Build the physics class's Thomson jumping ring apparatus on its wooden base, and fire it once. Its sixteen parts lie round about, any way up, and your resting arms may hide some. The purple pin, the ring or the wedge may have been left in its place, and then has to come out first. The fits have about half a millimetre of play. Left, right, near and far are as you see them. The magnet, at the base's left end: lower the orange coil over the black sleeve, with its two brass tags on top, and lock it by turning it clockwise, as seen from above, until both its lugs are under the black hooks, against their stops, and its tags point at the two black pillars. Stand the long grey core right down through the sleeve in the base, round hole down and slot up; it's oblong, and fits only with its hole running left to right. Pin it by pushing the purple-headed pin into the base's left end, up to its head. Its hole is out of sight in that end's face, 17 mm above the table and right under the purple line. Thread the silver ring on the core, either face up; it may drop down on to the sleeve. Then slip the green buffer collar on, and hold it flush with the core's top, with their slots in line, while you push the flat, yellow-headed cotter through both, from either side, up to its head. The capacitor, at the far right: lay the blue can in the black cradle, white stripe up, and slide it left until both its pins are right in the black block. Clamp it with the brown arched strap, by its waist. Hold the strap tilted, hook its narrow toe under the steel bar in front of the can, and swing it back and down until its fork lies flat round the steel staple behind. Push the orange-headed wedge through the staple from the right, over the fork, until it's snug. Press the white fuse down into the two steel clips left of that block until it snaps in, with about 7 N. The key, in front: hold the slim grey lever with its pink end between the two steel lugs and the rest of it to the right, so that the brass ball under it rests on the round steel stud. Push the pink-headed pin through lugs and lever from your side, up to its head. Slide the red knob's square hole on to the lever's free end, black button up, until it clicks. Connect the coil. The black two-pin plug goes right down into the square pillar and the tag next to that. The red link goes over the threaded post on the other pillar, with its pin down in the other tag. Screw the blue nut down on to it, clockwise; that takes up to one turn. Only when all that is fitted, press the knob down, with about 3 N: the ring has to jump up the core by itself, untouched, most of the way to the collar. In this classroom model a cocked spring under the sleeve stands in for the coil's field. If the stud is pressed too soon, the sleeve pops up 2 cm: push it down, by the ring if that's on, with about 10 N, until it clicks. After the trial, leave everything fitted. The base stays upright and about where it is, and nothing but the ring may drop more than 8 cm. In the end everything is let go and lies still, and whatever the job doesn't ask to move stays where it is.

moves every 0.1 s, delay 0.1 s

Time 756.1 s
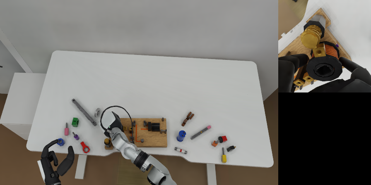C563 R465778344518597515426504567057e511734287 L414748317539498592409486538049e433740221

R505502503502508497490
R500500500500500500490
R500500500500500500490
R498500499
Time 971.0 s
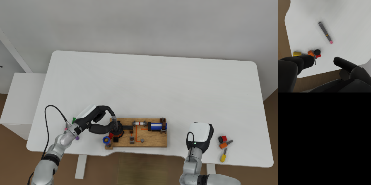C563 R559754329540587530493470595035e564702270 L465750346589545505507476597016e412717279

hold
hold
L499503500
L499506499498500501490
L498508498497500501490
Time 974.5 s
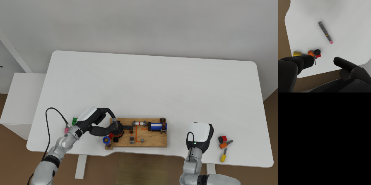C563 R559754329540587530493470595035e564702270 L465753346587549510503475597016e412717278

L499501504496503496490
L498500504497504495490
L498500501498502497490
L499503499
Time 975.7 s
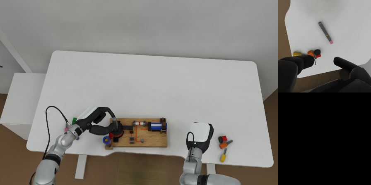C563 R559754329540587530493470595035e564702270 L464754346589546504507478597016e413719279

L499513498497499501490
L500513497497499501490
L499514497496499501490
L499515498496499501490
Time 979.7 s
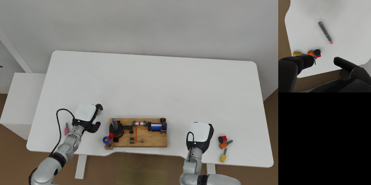C563 R559754329540587530493470595036e564702270 L444771360523587544521452585055e414716281

L482514512509495522500e508516507
L482514512509496522500e509518506
L486505511508497516500
L489500512507498511500
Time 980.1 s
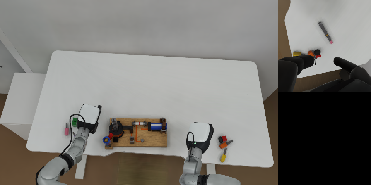C563 R559754329540587530493470595036e564702270 L441778363502586551529451582055e417721283

L490502509506498509500
L492505508505499508500
L492505507504499507500
L493506505502500506500
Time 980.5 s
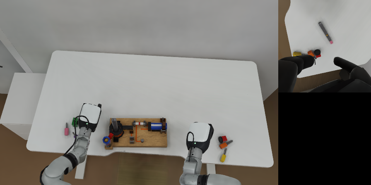C563 R559754329540587530493470595036e564702270 L440779365497584554529449581055e419723285

L494506504502500505500
L495507503501501504500
L497506503501501503500
L498503502501501503500
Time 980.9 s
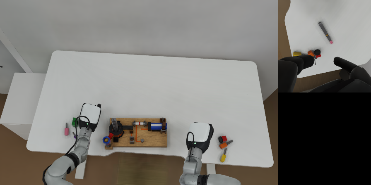C563 R559754329540587530493470595036e564702270 L439782366495583555530449581055e420725285

L498501501501501503500
L498500500501501503500
L498500500501501503500
L498500500501501503500
L498500501
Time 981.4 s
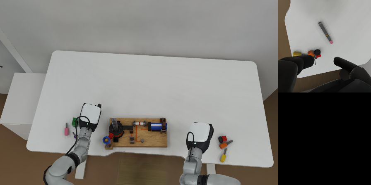C563 R559754329540587530493470595036e564702270 L439782366495583555531449580055e421725285

hold
hold
hold
hold
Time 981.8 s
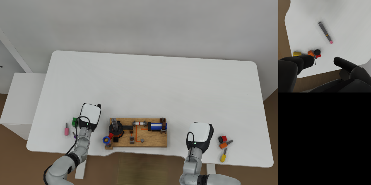C563 R559754329540587530493470595036e564702270 L439782366494583556532449580055e421725286

L502500501496502505510
L503500503492504511510
L503501503489505514506
L503503502489506515500
L503504501489506515500
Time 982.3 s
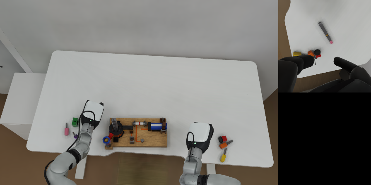C563 R559754329540587530493470595036e564702270 L441782368484587547545464582061e423721290

L501503502489506516500
L500502503488505516500
L499502503488505516500
L499502503489505516500
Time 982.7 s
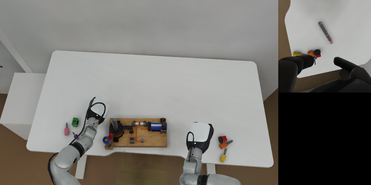C563 R559754329540587530493470595036e564702270 L443782369471588537557485581061e428718294

L497502503489505517500
L491511505493502511500
L484519507497500506500
L484514507500498502500
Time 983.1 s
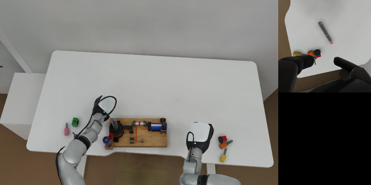C563 R559754329540587530493470595036e564702270 L443787370463587532562498578061e434718297

L486508507
L488507506
L490507504
L489504504
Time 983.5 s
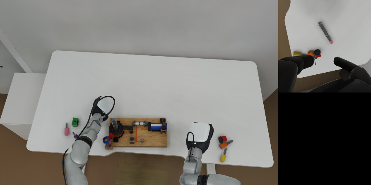C563 R559754329540587530493470595036e564702270 L441791372462586532562498578061e438723297

L492501502
L494500502
L495499501500498500460
L495499501500498500460
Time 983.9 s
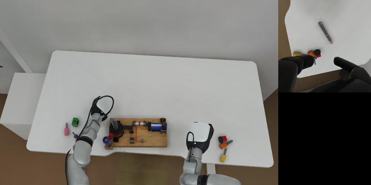C563 R559754329540587530493470595036e564702270 L440791372462586533562498578047e439724297

L495499500500498500460
L495498500500498500460
L496498500500498500460
L498498501
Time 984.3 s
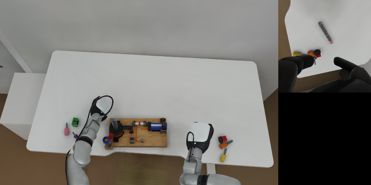C563 R559754329540587530493470595036e564702270 L440791372462587532561498579047e439724297

L498498501
L499496501
L500493501
L501489501
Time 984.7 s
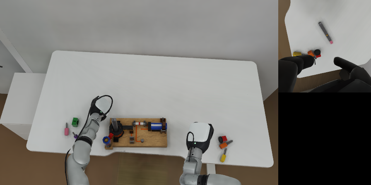C563 R559754329540587530493470595036e564702270 L439790372461587531560499580047e438722297

L502486501
L503484501
L504484500
L504490500
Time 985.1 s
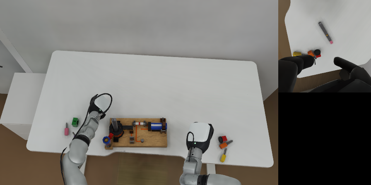C563 R559754329540587530493470595036e564702270 L438785372461587531560499580047e435719297

L504495500
L503498501
L503498502
L502497502
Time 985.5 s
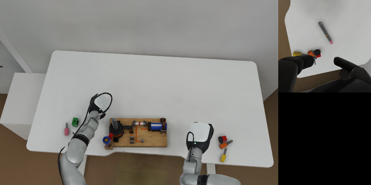C563 R559754329540587530493470595036e564702270 L439784371461587531560499580047e434718297

L501497502
L501498502
L501498502
L501498502
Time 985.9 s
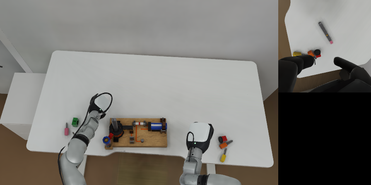C563 R559754329540587530493470595036e564702270 L439784372461587531560499580047e434718297

L502499501
hold
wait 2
L504481496497500494490
L508461492494498488490
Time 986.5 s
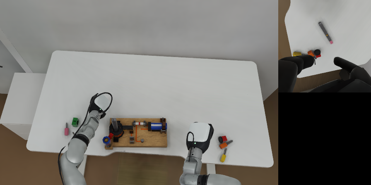C563 R559754329540587530493470595036e564702270 L438782372462587531560498580047e433715297

L516457486491498482490
L524464483489498479490
L523469483488498478490
L522468484489498478490
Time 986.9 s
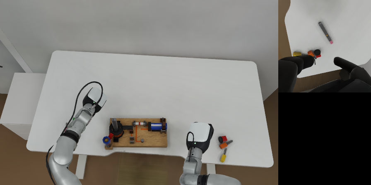C563 R559754329540587530493470595036e564702270 L442765368481596519555495583047e427706295

L520469485490497478490
L518469486490496478490
L519470487490497478490
L519470487491497477490
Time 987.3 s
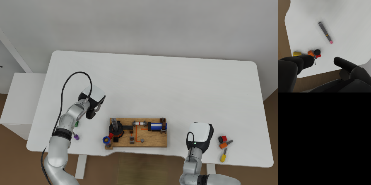C563 R559754329540587530493470595036e564702270 L445756364499600507550494587047e426703294

L519470488492497477490
L520471488492497477490
L520472488492497477490
L520473488492497477490
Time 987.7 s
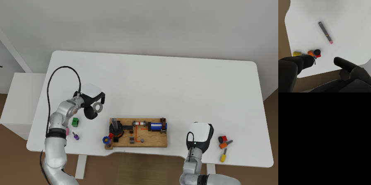C563 R559754329540587530493470595036e564702270 L449746360524597497542493591047e425702294

L520475487491497477490
L518478487491497477490
L517480487491497476490
L517482487491497476490
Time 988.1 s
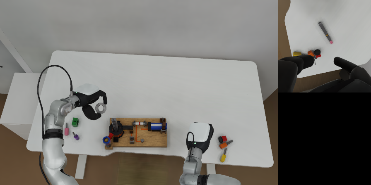C563 R559754329540587530493470595036e564702270 L453740356546588488535494593047e424703293

L518483487491497477490
L519483487491497477490
L520486486491498477490
L520488486491498476490
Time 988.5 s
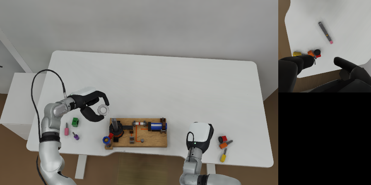C563 R559754329540587530493470595036e564702270 L456737352564575483529497596047e421705291

L520493486492497476490
L520497487492497476490
L517501491495499482490
L513502495498500488490
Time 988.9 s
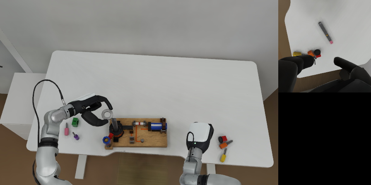C563 R559754329540587530493470595036e564702270 L460740348579557479524502597047e418708288

L508502498500500492490
L508501497500501493490
L507499498501501494490
L506499499501501495490
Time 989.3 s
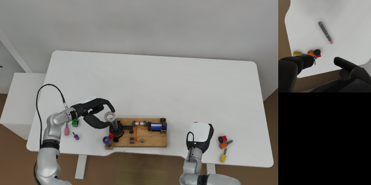C563 R559754329540587530493470595036e564702270 L462743347581554479524502597047e418711287

L505500499501501496490
L504501499501501496490
L504501499501501496490
L504499499501500496490
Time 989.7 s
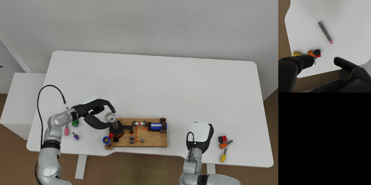C563 R559754329540587530493470595036e564702270 L462745348582554479524501597047e418712288

L504498498500500496490
L504498497499501496490
L504498497499501497490
L503498497499501497490
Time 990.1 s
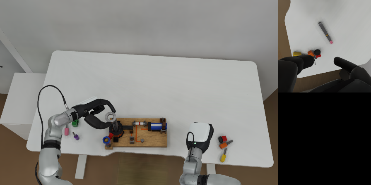C563 R559754329540587530493470595036e564702270 L462745348582554480524501597047e418713288

L503498497499501497490
L503498498499500497490
L503498499
L502497500
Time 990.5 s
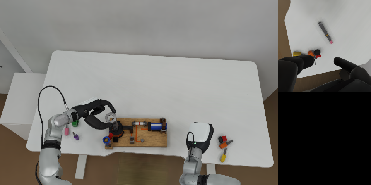C563 R559754329540587530493470595036e564702270 L462745347583552479524502597047e418713288

L501497501
L501498501
hold
hold
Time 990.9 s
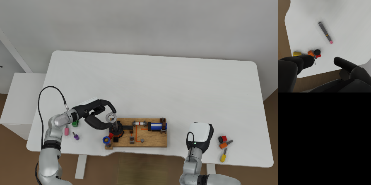C563 R559754329540587530493470595036e564702270 L463744347583551479524501597047e419713288

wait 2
L502500499500501499490
L504500499499503499490
L505500498498504498490
L504501498498503499490
L501500500
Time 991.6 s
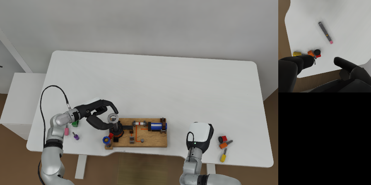C563 R559754329540587530493470595036e564702270 L465744346583549475527503596047e420714289

L500502499
L500504500
L500507499
L499509500
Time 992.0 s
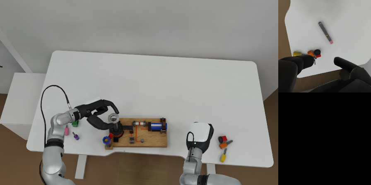C563 R559754329540587530493470595036e564702270 L465745346583549474528503596047e421715290

L499509500
L499509500
L499510499
L499510498
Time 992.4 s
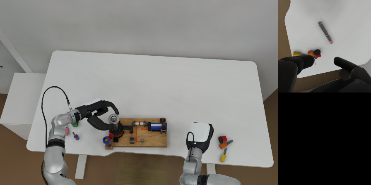C563 R559754329540587530493470595036e564702270 L465748347584548475528502596047e422716290

L499510498
L499510499
L499510499
L498507499
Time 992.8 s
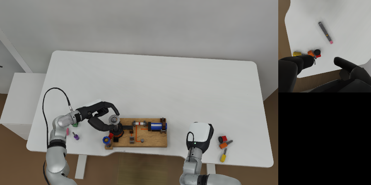C563 R559754329540587530493470595036e564702270 L465751347584548475527502596047e423718291

L498505498
L499504498
L500504498
L499504498
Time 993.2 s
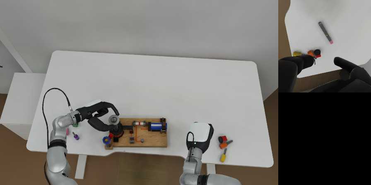C563 R559754329540587530493470595036e564702270 L465751347584548475527502596047e423718291

L499504498
L499504498
L499503498
L500502499
L500502499
